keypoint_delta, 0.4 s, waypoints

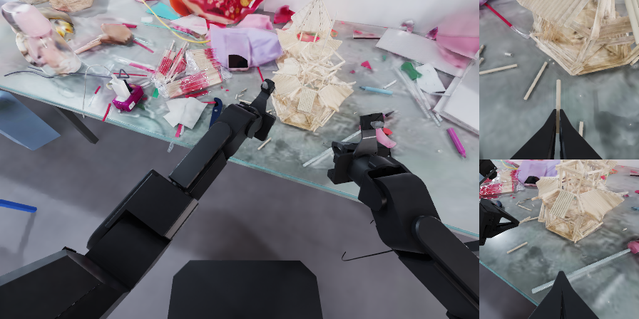R 216 399 267, -16 49 86, 98 0 18, 0. L 70 479 407, 42 69 59, 82 0 -58, 3. Base. Camera 538, 0 87 50, 100 0 0

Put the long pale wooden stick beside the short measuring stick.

R500501500500499500500499501 L481507479507502491516502489 B499501500
